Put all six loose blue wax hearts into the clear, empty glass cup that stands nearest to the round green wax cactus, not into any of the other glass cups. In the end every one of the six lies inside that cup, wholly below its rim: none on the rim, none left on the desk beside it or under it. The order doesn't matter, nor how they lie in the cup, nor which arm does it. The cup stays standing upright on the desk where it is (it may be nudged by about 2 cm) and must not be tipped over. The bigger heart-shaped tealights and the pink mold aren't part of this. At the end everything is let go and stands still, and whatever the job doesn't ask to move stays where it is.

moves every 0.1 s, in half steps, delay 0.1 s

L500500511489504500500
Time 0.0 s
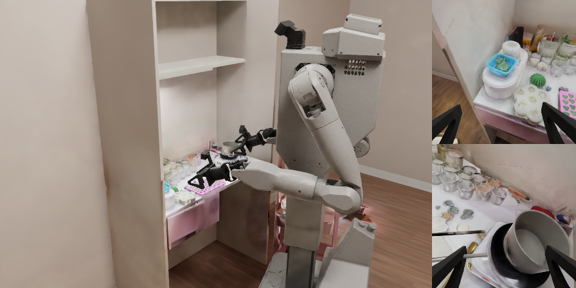C520 R524695759415541534523471593089e674677710 L474688643413535536538500592090e623680587

R502504501 L499498523478508499500
R502504501 L496496535470514500500
R502504501 L490486537464516502500
R504506502 L490488537462518503500
R502504501 L490490539462518503500
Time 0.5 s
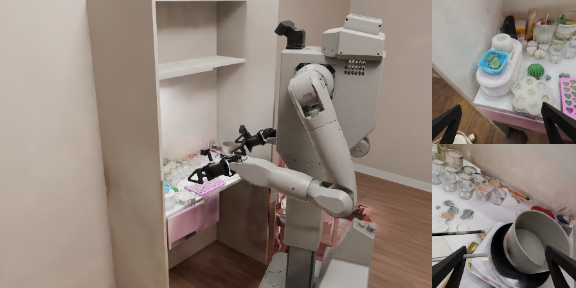C520 R524695759415541534523471593089e674677710 L475689650417544534546519587090e615681582

L490492539462520501500
L489490541464520502500
L488490538463520504500
L488494538462522501500
L486494537462522501500e434512517
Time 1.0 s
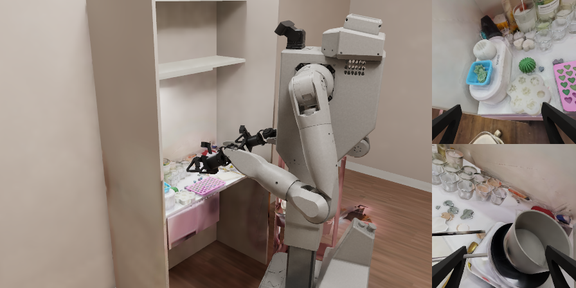C520 R524695759415541534523471593089e674677710 L474688661423554533559544567090e596683573

L481490533463522504500e475524568
L487494540465520500500e495530596
L504506561464526493500e471522577
L495500557460526496500e438512547
L485490555462528501500e407502523
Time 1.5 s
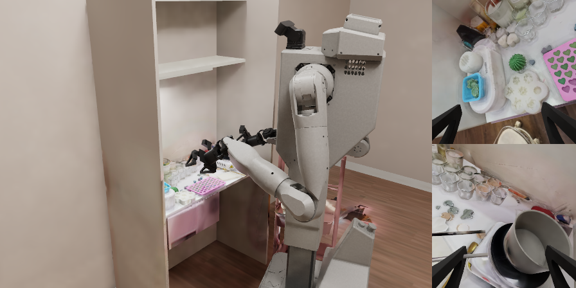C520 R524695759415541534523471593089e674677710 L474689670430564530571559539090e585686581

L478486545466528503500
L480492537467526501500
L478494530467526501500e414488508
L476492529469526502500e435494528
L485494539474526500500
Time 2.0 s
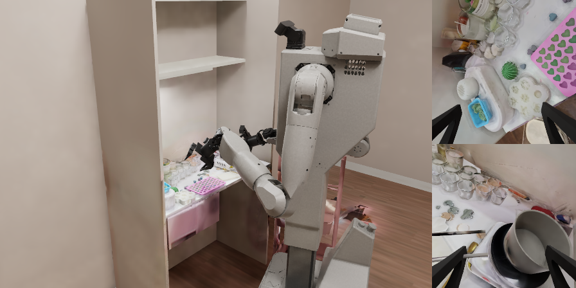C520 R524695759415541534523471593089e674677710 L471688681438574526576565501090e563684583

L500502546473530497500
L488500536472528499500e453494538
L477494527471526501500e461496544
L485498535477528499500
L504506545477534492500
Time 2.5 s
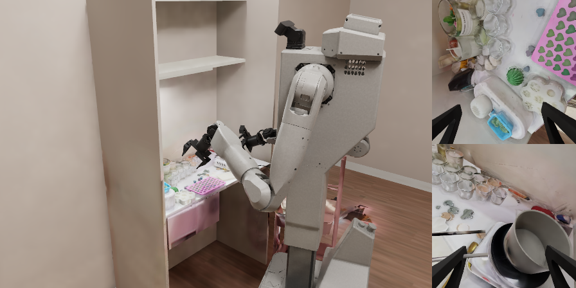C520 R524695759415541534523471593089e674677710 L469689691446581522574559466090e550682591

L490502533476530496500
L482498527475528498500
L485498529477530497500
L490504528478532495500
L491506525478532495500
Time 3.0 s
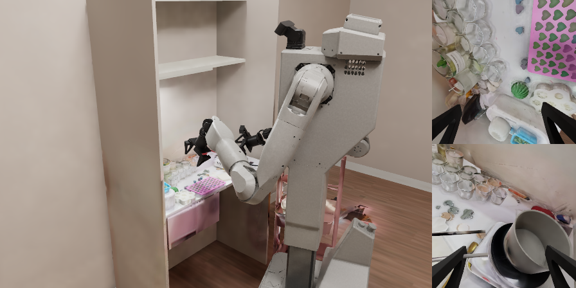C520 R524695759415541534523471593089e674677710 L470691701458589519560543432090e536677598

L492506523478532495500e441468511
L490504522481534494500e440464509
L486502518480534496500
L479504508480532496500
L486508511481532494500
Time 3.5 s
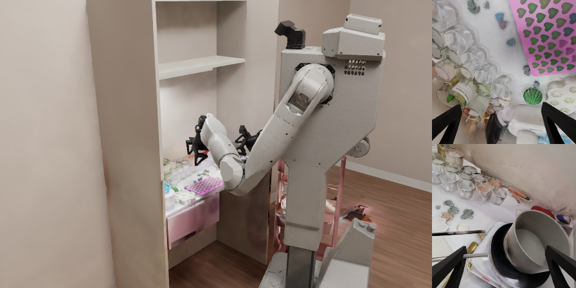C520 R524695759415541534523471593089e674677710 L469693708468594515536526410090e525671602

L494512513483534493500e451464507
L493512512483534493500e448460504
L489506510485534494500
L480502502487530494500
L488504497491518496500e464468497
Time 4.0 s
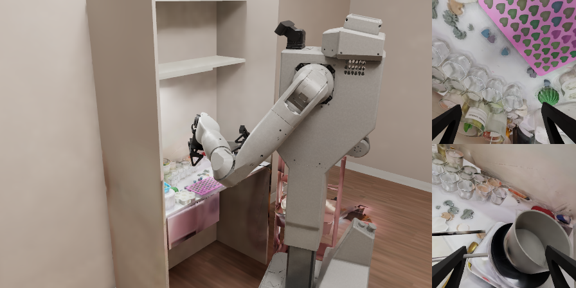C520 R524695759415541534523471593089e674677710 L470696712478597511509513401090e516664605

L496510498491520496500e461464494
L493512495490526493500
L483504495491520496500
L485504494493516497500
L495508496492520494500e465464496
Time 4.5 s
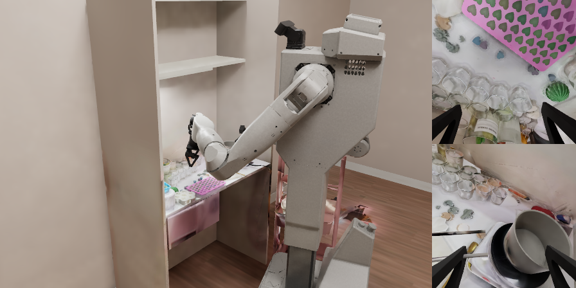C520 R524695759415541534523471593089e674677710 L469699713485599508490506401090e509658606

L498508495495512496500e471468492
L486496492
L478488490
L492500492
L498504495
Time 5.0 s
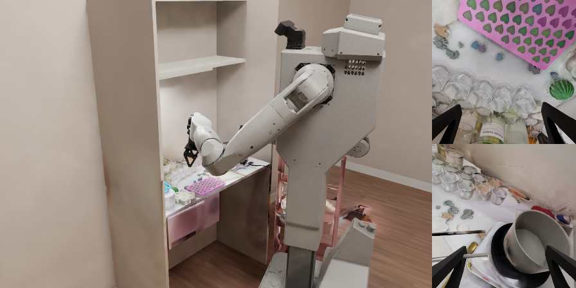C520 R524695759415541534523471593089e674677710 L469699713488599507482505402090e506655606

L499504493
L498502495
L497500497
L497500497
hold
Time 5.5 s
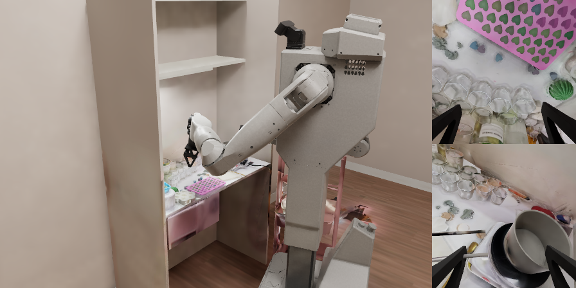C520 R524695759415541534523471593089e674677710 L469700713488599507482504402090e506654605

hold
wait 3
L502506501498506499460
L506512502497512497460
L508522506495520491460
L511528509494526489471e476472511
